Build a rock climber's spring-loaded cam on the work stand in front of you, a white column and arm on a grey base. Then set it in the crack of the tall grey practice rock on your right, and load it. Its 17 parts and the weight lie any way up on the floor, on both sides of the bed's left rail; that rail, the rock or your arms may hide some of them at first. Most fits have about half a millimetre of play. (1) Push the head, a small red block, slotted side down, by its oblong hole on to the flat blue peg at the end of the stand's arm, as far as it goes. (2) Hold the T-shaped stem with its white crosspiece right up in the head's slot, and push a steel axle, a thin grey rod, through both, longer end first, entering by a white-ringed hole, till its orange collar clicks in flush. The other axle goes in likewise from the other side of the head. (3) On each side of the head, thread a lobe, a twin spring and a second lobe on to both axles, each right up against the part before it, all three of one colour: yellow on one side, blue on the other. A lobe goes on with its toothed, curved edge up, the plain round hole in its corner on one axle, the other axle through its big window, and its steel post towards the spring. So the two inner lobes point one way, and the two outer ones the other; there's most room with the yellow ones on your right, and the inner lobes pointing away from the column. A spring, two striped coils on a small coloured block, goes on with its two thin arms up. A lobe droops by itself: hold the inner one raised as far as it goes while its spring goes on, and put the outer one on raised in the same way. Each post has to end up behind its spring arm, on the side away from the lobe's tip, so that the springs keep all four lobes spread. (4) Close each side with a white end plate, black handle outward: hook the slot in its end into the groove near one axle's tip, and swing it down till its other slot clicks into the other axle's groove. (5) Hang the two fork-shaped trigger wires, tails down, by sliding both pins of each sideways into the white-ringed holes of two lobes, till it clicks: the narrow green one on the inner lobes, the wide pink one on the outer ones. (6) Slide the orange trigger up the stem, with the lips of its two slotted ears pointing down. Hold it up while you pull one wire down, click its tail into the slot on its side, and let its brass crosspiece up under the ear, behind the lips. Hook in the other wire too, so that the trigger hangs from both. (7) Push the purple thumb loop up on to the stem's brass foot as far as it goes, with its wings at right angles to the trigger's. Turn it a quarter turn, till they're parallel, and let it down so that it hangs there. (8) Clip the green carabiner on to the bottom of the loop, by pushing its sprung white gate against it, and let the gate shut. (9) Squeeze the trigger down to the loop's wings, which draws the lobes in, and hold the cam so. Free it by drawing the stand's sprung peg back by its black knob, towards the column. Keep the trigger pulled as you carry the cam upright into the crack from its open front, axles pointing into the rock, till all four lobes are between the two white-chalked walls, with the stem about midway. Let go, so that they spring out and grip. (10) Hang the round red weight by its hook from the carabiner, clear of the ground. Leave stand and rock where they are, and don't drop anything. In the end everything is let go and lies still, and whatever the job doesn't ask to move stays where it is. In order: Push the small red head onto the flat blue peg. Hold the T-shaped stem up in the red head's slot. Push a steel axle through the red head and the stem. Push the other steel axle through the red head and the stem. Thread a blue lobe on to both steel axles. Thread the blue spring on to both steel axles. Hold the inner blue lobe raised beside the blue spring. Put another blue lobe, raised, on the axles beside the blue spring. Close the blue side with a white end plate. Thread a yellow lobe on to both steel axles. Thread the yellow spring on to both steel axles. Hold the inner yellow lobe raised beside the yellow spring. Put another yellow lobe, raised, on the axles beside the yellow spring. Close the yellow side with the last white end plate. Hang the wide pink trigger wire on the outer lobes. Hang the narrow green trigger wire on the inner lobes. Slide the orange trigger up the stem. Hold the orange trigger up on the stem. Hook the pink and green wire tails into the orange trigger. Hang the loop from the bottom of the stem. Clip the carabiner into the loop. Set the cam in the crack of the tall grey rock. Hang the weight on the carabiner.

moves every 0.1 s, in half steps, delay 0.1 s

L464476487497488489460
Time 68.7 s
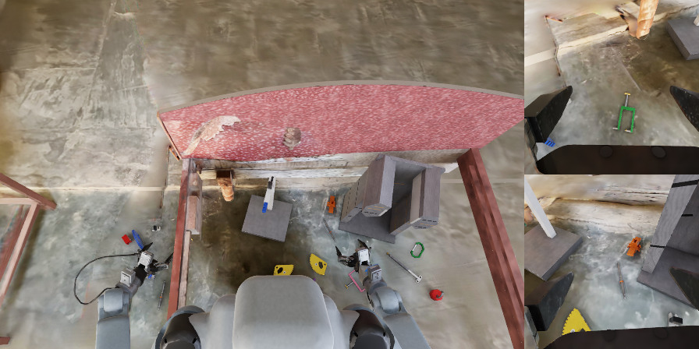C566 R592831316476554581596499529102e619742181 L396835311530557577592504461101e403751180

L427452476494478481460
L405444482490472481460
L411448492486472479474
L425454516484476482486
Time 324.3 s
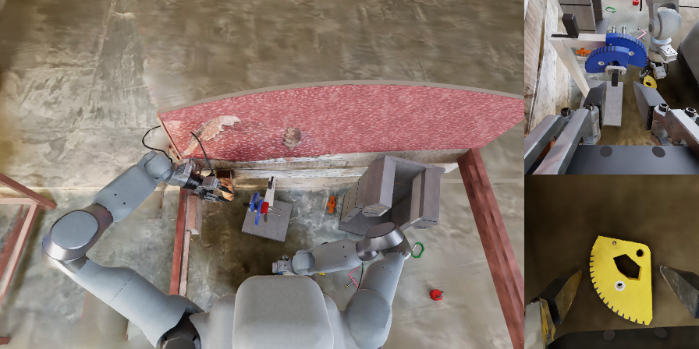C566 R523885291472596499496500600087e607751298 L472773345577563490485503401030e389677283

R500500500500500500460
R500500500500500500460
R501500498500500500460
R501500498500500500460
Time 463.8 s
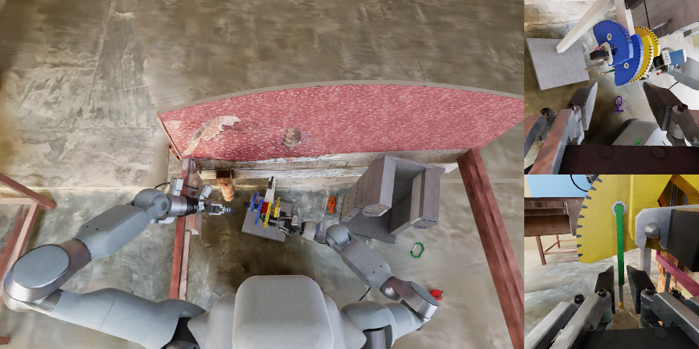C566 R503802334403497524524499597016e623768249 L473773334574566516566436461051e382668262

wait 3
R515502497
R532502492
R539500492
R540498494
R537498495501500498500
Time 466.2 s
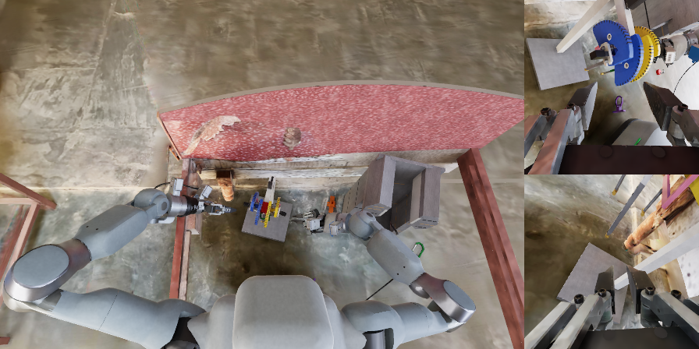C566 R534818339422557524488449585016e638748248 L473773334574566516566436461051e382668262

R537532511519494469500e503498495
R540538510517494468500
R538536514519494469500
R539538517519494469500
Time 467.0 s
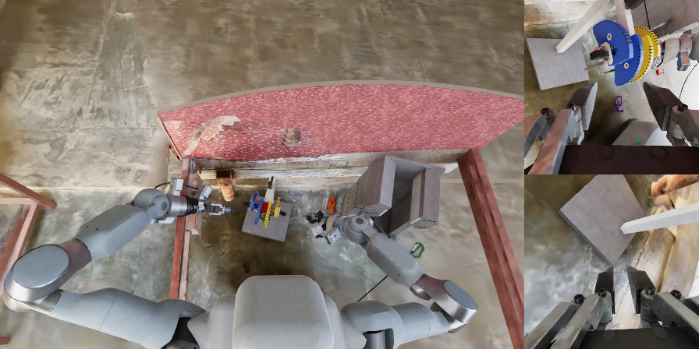C566 R552834344452579538454441566016e639746248 L473773334574566516566436461051e382668262

R534538521517490468500
R533538523519490469500
R538538523519492469500
R536538522518492471500
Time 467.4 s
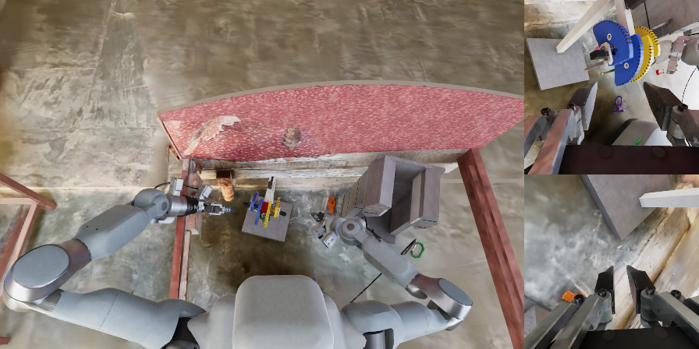C566 R559841349468583546436445554016e637749250 L473773334574566516566436461051e382668262

R536538522518492471500
R536540522517492468500
R536540522517492468500
R536540522519492469500
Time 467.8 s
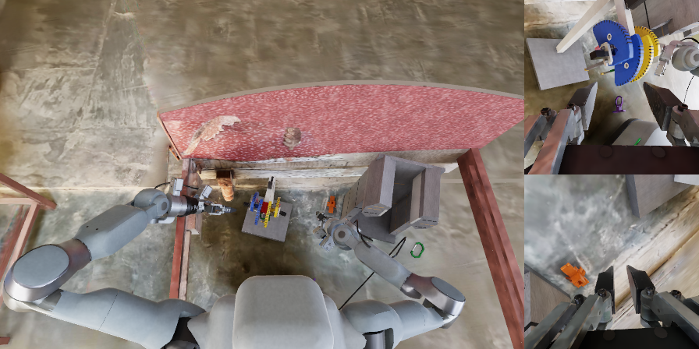C566 R566848353482581555423453544016e636752251 L473773334574566516566436461051e382668262

R540540519519492469500
R537542516517492468500
R540544515517494468500e476534498
R541546513517494468500e474536497
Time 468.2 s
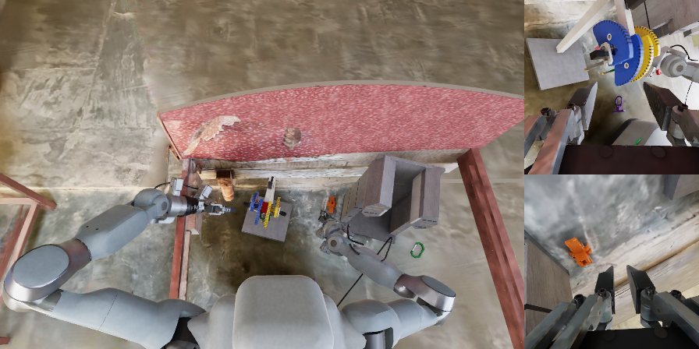C566 R574855358498574568410469531016e632757253 L473773334574566516566436461051e382668262

R544548510517494468500
R543546510516496470500
R537542504513498475500
R529534502511498481500
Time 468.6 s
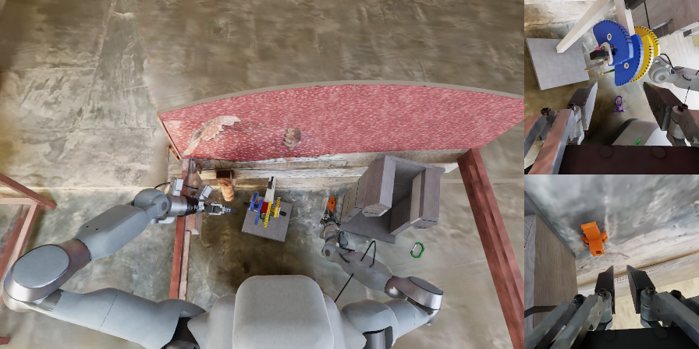C566 R581862361508564576404484524016e627763253 L473773334574566516566436461051e382668262

R520522502504498489500
R515518501503498490500
R515514506506498489500
R514516503507500490500
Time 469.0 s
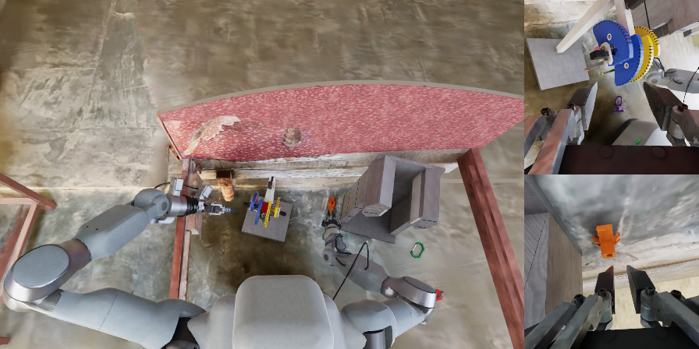C566 R585867361513558580403493521016e624766253 L473773334574566516566436461051e382668262

R514514503505500491500
R513514500505500491500
R512512502505500491500
R511514501504500493500
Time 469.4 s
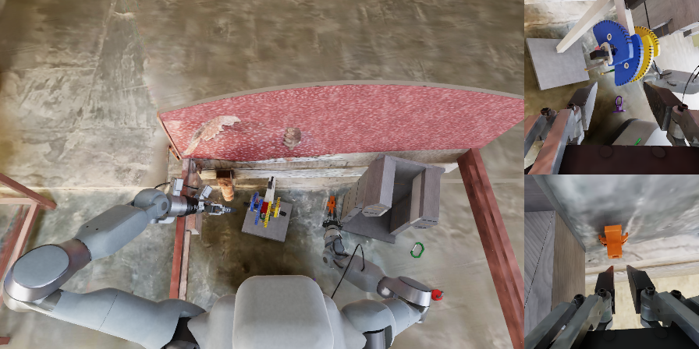C566 R588870362516553583402498520016e622768254 L473773334574566516566436461051e382668262

R508510502503500495500e488514489
R504506500e493510487
R503502499
hold
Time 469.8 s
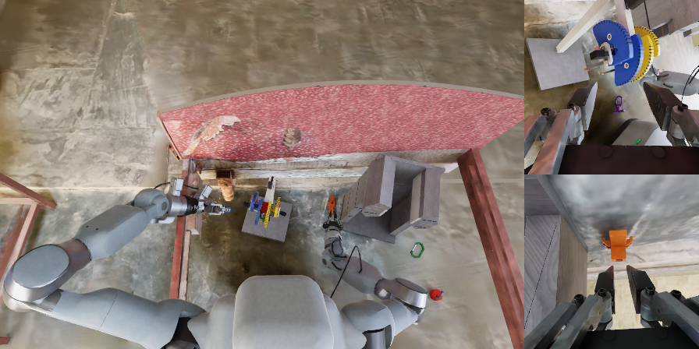C566 R589871362517552584402501520016e620770253 L473773334574566516566436461051e382668262

R503498504
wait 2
R505510523500500500528
R508520541500500500528
R512518545502502501520
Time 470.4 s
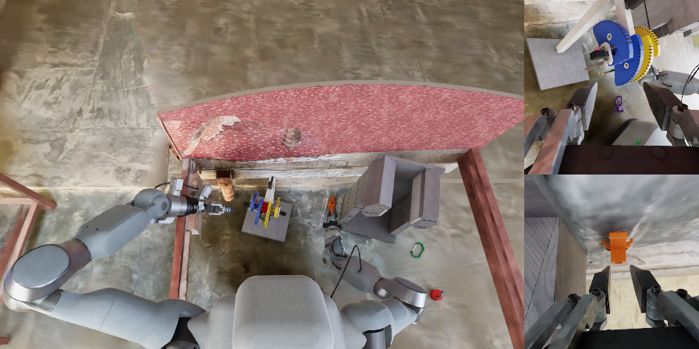C566 R589873364517552584402501519031e619771254 L473773334574566516566436461051e382668262

R512512529500502500506
R510510524
R505510523
R505508523e480514503
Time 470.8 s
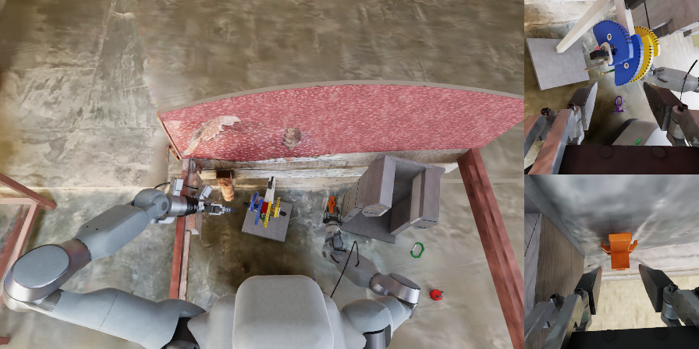C566 R590876370517552584402501519044e615773257 L473773334574566516566436461051e382668262

R508508518e482514499
R507508513
R506508510
R502506513
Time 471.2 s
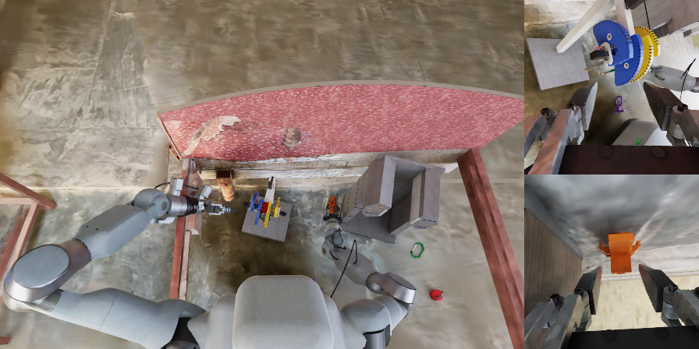C566 R591878373517552584402501520044e613775257 L473773334574566516566436461051e382668262

R505506516
R502504513
R503502506
R503500504
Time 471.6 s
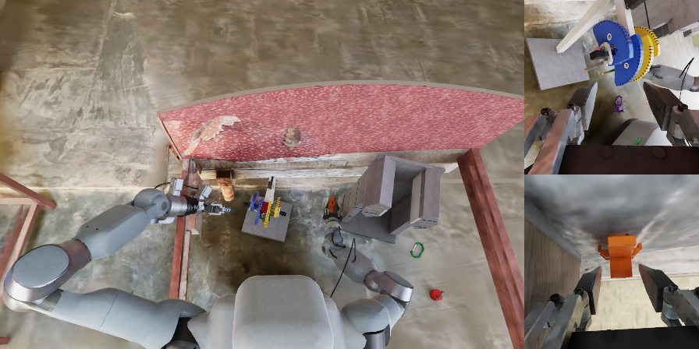C566 R591879375517552584402501519044e611776258 L473773334574566516566436461051e382668262

hold
R500498504
R498498504
hold
hold
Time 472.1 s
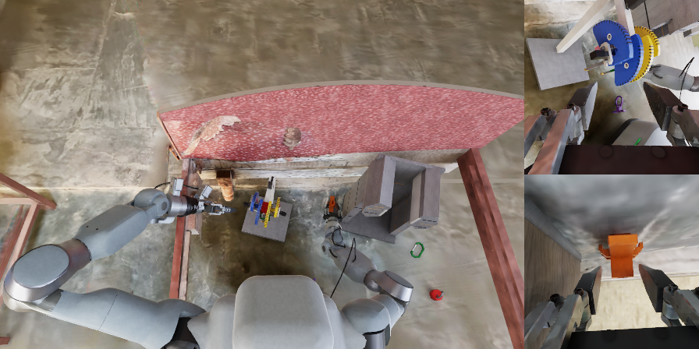C566 R592879375517552584402501520044e611776259 L473773334574566516566436461051e382668262

hold
R500500500502500501460
R502500501502500501460
R502500501500500500467
R501502498500500500479
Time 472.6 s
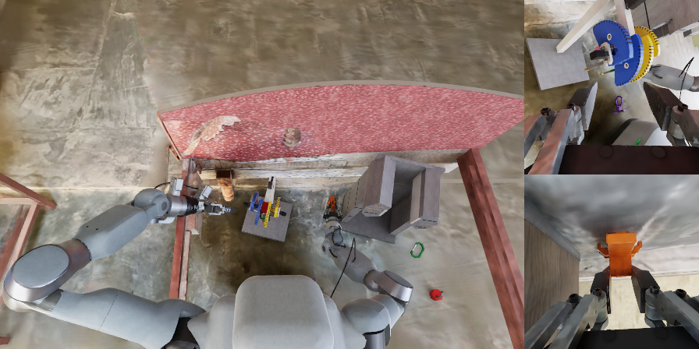C566 R591878376517551584402500520022e611776259 L473773334574566516566436461051e382668262

R501502498500500500479
R501502498500500500479
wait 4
R500486496
R499472490
R498460492
R494458494
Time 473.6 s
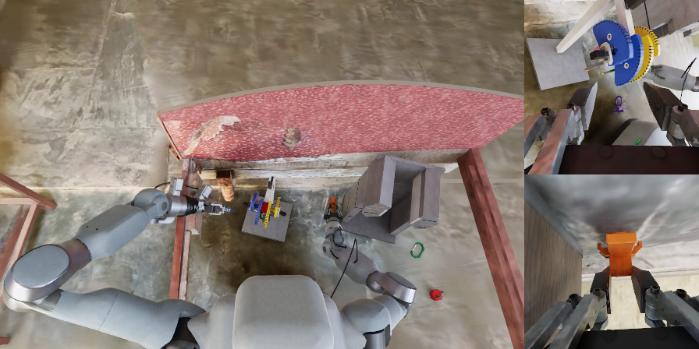C566 R592876374517552584402501520022e614775257 L473773334574566516566436461051e382668262

R494458494
R494458494
R486458492500496500490
R480460491500492500490
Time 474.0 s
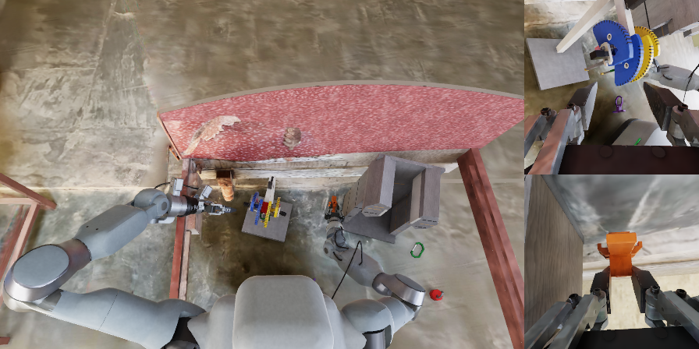C566 R591868372517552584402501520022e619771255 L473773334574566516566436461051e382668262

R460464485502482501490
R443470478502474501490
R430478473500468500490
R428480474500466500490
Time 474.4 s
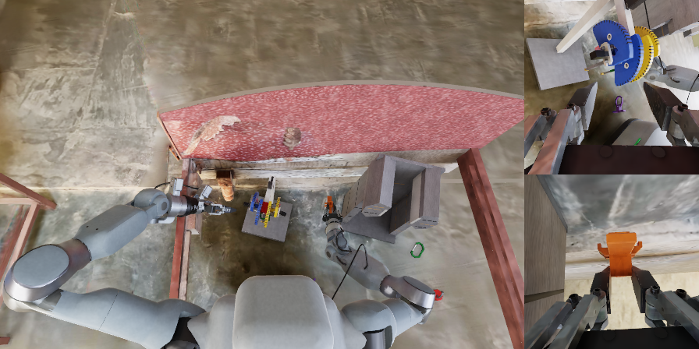C566 R583862369506551586400500506022e624766253 L473773334574566516566436461051e382668262

R447486480500476500490
R448484483501476498490
R435480481503470499490
R450482484502476501490
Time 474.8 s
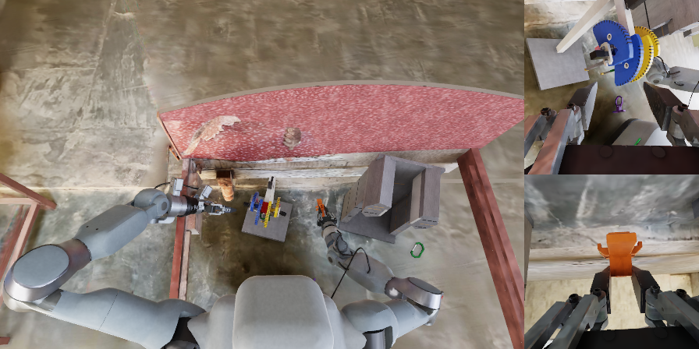C566 R573860365491551585401501489022e627763252 L473773334574566516566436461051e382668262

R451484482500476500490
R438480480501470498490
R449484486502476501490e506492497
R450484484502476501490e506494497
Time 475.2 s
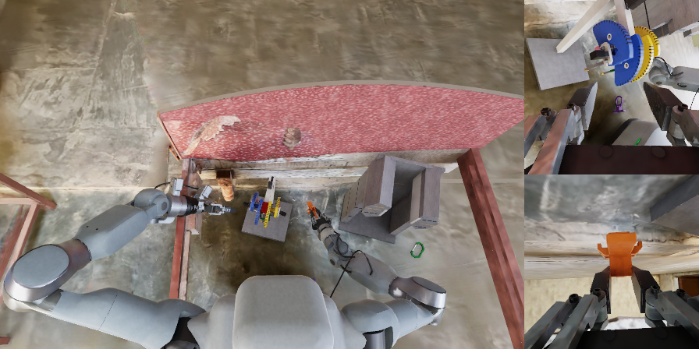C566 R561857360473551582405501468022e630760253 L473773334574566516566436461051e382668262

R443482480500472500490
R452482483500478500490
R450480487503476499490
R438482480503470499490
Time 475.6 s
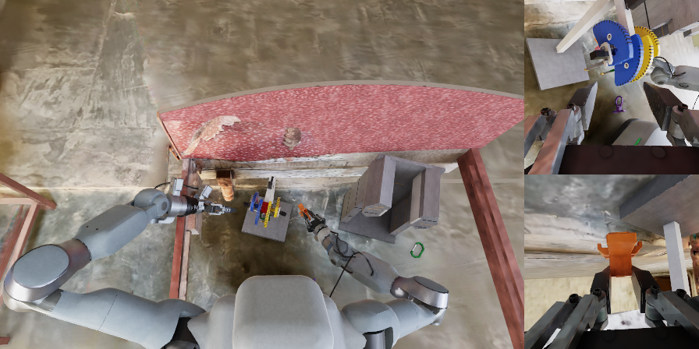C566 R551854357459551576412501453022e630758253 L473773334574566516566436461051e382668262

R451484485500476500490
R451482485500476500490
R443480480503472499490
R450482484503478499490
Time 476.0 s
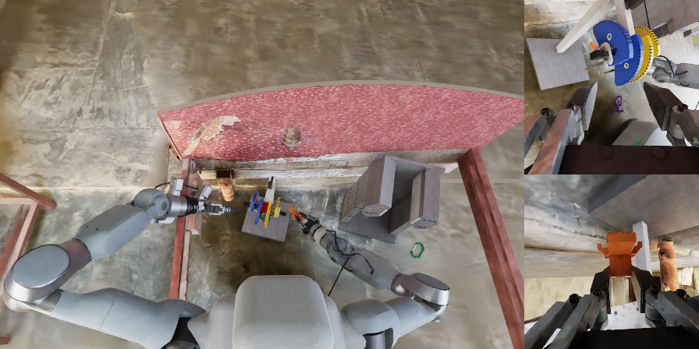C566 R540851353446551567422501437022e631757255 L473773334574566516566436461051e382668262

R448484483500476500490
R435482478500470500490
R449482486502476501490
R449482486502476501490
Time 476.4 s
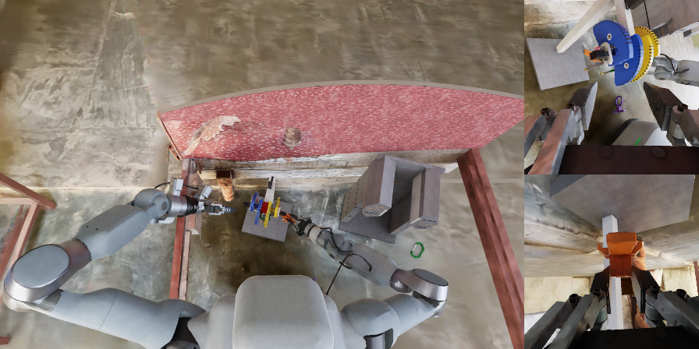C566 R529849349435551556435501424022e630757259 L473773334574566516566436461051e382668262

R441482479503470499490
R450484487503476499490
R452486488502478501490e487508516
R452488483500476500490e486510517
